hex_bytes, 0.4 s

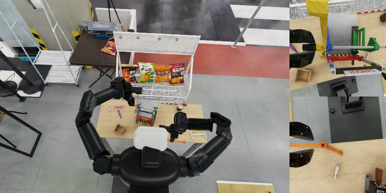R 257 1349 405, -2 100 -2, 13 2 99, 24. L -67 1185 640, 24 96 -10, -23 -4 -97, 18. Camera 1408, 2 85 52, 100 -3 0

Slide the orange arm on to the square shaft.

8087F387D7EA7E57F8BDC800800800800800800FFF
